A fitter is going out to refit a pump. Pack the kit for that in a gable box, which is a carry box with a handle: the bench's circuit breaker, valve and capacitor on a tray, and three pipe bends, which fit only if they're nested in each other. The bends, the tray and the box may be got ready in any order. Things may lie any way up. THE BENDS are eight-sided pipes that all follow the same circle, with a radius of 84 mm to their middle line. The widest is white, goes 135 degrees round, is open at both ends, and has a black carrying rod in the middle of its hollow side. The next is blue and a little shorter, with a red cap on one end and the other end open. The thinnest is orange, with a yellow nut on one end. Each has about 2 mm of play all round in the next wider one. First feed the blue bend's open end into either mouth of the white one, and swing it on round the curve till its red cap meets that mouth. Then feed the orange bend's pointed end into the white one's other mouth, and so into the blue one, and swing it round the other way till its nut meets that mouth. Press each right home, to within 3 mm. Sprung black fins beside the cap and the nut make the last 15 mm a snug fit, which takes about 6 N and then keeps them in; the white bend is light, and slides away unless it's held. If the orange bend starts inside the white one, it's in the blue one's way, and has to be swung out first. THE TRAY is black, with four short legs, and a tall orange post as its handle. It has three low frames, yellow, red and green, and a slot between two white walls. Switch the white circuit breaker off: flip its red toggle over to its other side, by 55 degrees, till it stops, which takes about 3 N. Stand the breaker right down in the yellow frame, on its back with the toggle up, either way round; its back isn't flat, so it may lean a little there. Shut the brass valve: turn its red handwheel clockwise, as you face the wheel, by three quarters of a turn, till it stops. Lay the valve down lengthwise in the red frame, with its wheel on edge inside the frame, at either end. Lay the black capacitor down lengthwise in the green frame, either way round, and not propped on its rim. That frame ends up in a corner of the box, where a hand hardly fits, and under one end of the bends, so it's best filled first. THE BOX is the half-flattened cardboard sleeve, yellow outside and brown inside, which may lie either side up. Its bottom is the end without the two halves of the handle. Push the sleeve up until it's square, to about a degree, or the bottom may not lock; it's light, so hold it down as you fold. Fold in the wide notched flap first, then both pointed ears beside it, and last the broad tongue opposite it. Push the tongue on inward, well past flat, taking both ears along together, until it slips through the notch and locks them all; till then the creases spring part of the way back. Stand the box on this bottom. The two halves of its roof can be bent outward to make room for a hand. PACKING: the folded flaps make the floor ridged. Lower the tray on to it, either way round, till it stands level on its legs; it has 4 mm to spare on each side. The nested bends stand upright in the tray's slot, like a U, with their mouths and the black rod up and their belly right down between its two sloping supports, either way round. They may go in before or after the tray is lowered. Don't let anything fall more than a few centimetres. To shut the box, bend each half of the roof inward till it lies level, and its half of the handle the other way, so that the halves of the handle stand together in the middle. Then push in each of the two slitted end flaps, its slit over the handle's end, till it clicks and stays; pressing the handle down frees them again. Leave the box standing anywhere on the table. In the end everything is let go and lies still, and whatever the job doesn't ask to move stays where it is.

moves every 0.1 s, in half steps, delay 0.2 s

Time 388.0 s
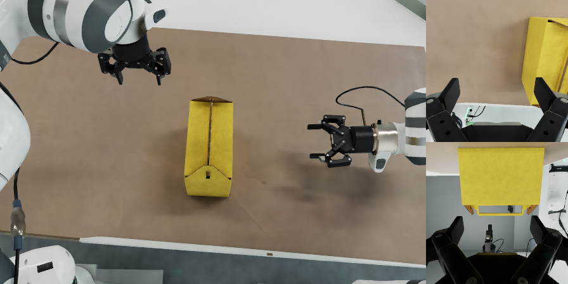C565 R568708348402518506494500400087e610609266 L460665365499600497600501498087e414607257

L476472504506506498500
L478472504506506500500
L478472504506506500500e493498488
L484474505506508500500
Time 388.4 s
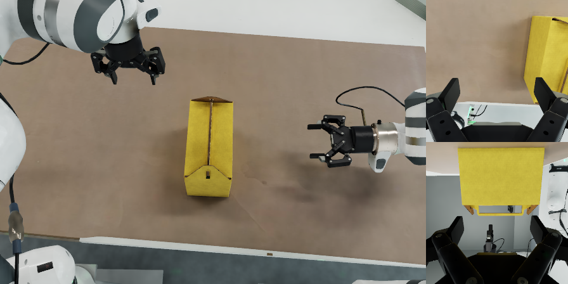C565 R568708348402518506494500400087e610609266 L457664365500600497600500498087e415607255

L490478507504508500500
L494480506504508500500
L499482508504508500500
L499482510506508500500
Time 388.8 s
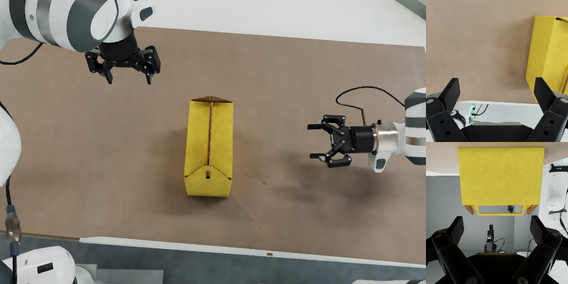C565 R568708348402518506494500400087e610609266 L455663364500600497600500499087e414607254

L499482510506508500500
L499482510506508500500
L497482510506508500500
L497482510506508500500
L497482510506508500500
L499484510504506500500
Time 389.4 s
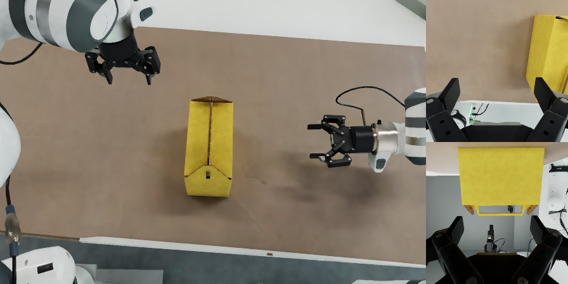C565 R568708348402518506494500400087e610609266 L455662364500600497600500498087e414607254

L499486510504506500500
L499486510504506500500
L499486510504506500500
L499486510504506500500
L499486510504506500500
L499486510504506500500
L501488510
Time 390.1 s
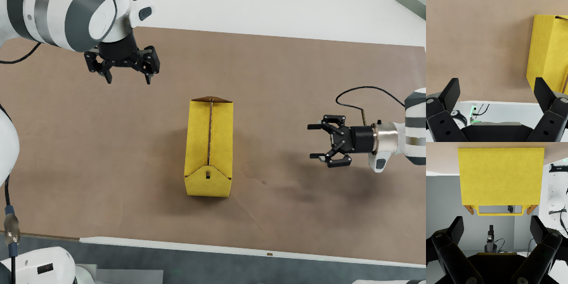C565 R568708348402518506494500400087e610609266 L455662364500600497600500497087e414607254

L501490510
L501494508
L501496508
L499496508
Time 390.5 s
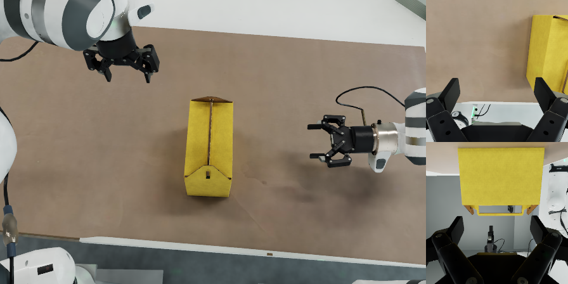C565 R568708348402518506494500400087e610609266 L455661364501600498600499495087e414607253

L499496508
L499496508
L499498508
L499498508
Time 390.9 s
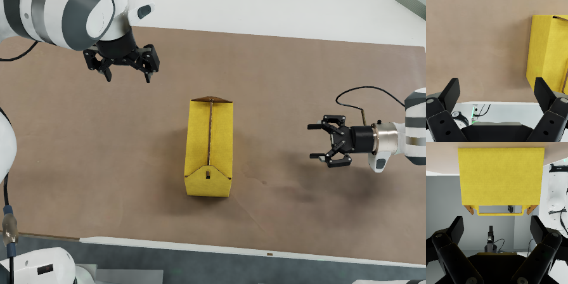C565 R568708348402518506494500400087e610609266 L455661364501600498600499495087e414607253

L498498506
L498498506
L498498506
L498498506
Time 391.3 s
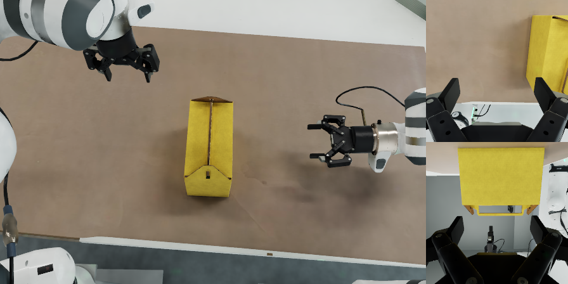C565 R568708348402518506494500400087e610609266 L455661364501600498600499495087e414607253

L498498506
L498500506
L498500506
L498502504
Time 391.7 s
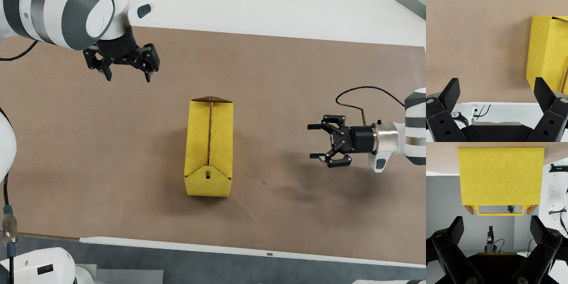C565 R568708348402518506494500400087e610609266 L455660365501600499600499495087e414607253

L498502504
done
